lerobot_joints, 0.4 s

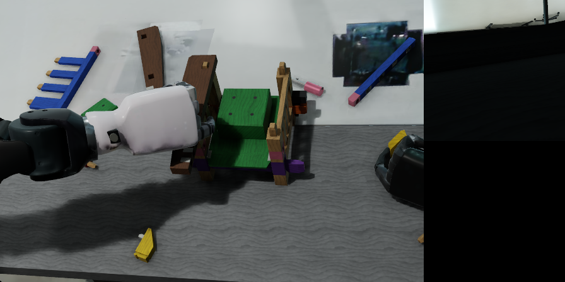R joints -32 -38 40 46 -117 17 -69, 497 -232 12, 92 29 -24, -27 95 12, 21, tips 2 90 173, 5 135 184, -7 91 119, -28 92 121, -46 95 119. L joints -64 45 -79 -14 80 -3 -11, 467 53 114, 70 1 -72, 0 -100 -2, 46, tips 14 97 165, 16 165 170, 22 103 108, 41 105 108, 58 110 105. Camera -27 -184 720, 58 25 -77, 16 -97 -19
{"right_j1.pos": -31.6, "right_j2.pos": -37.5, "right_j3.pos": 40.2, "right_j4.pos": 45.6, "right_j5.pos": -116.8, "right_j6.pos": 17.5, "right_j7.pos": -68.5, "right_grip.pos": 22, "right_thumb_x.pos": 2.5, "right_thumb_y.pos": 89.6, "right_thumb_z.pos": 172.6, "right_index_x.pos": 5.0, "right_index_y.pos": 135.4, "right_index_z.pos": 184.4, "right_middle_x.pos": -7.4, "right_middle_y.pos": 90.6, "right_middle_z.pos": 119.1, "right_ring_x.pos": -27.5, "right_ring_y.pos": 92.3, "right_ring_z.pos": 121.5, "right_little_x.pos": -45.9, "right_little_y.pos": 95.0, "right_little_z.pos": 119.3, "left_j1.pos": -64.2, "left_j2.pos": 44.6, "left_j3.pos": -78.5, "left_j4.pos": -14.1, "left_j5.pos": 80.2, "left_j6.pos": -2.7, "left_j7.pos": -10.6, "left_grip.pos": 48, "left_thumb_x.pos": 13.7, "left_thumb_y.pos": 97.0, "left_thumb_z.pos": 165.1, "left_index_x.pos": 15.9, "left_index_y.pos": 165.3, "left_index_z.pos": 170.1, "left_middle_x.pos": 21.7, "left_middle_y.pos": 102.8, "left_middle_z.pos": 107.9, "left_ring_x.pos": 41.3, "left_ring_y.pos": 105.4, "left_ring_z.pos": 108.4, "left_little_x.pos": 57.9, "left_little_y.pos": 109.9, "left_little_z.pos": 104.6}

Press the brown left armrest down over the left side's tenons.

{"right_j1.pos": -31.6, "right_j2.pos": -37.5, "right_j3.pos": 40.2, "right_j4.pos": 45.6, "right_j5.pos": -116.8, "right_j6.pos": 17.5, "right_j7.pos": -68.5, "right_grip.pos": 0, "right_thumb_x.pos": 2.5, "right_thumb_y.pos": 89.3, "right_thumb_z.pos": 172.7, "right_index_x.pos": 5.0, "right_index_y.pos": 135.3, "right_index_z.pos": 184.4, "right_middle_x.pos": -7.3, "right_middle_y.pos": 90.6, "right_middle_z.pos": 119.1, "right_ring_x.pos": -27.5, "right_ring_y.pos": 92.3, "right_ring_z.pos": 121.5, "right_little_x.pos": -45.9, "right_little_y.pos": 95.0, "right_little_z.pos": 119.3, "left_j1.pos": -65.0, "left_j2.pos": 46.1, "left_j3.pos": -77.5, "left_j4.pos": -18.8, "left_j5.pos": 78.9, "left_j6.pos": -2.6, "left_j7.pos": -14.4, "left_grip.pos": 55, "left_thumb_x.pos": 13.7, "left_thumb_y.pos": 97.5, "left_thumb_z.pos": 165.0, "left_index_x.pos": 15.9, "left_index_y.pos": 165.3, "left_index_z.pos": 170.1, "left_middle_x.pos": 21.7, "left_middle_y.pos": 102.8, "left_middle_z.pos": 107.9, "left_ring_x.pos": 41.2, "left_ring_y.pos": 105.4, "left_ring_z.pos": 108.4, "left_little_x.pos": 57.9, "left_little_y.pos": 109.9, "left_little_z.pos": 104.6}
